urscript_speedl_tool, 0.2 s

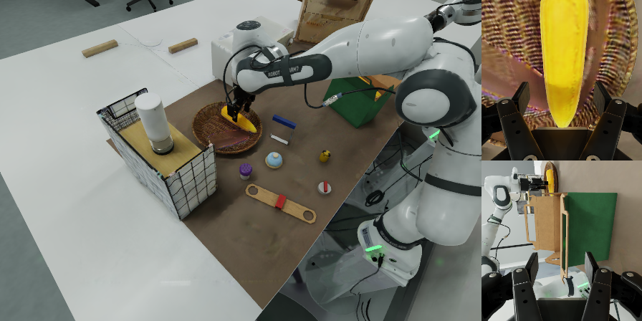R 748 476 986, -79 34 -51, 29 94 19, 56. L 42 648 676, 0 100 -1, 64 0 77, 72. Camera 716, 5 82 57, 100 -6 0

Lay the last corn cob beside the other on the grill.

speedl(in_tool([0.000, 0.000, 0.000, 0.00, 0.00, 0.00]), a=5) # right
rq_move(93) # right
speedl(in_tool([0.003, 0.000, -0.001, 0.00, 0.00, 0.00]), a=5) # left
rq_move(47) # left
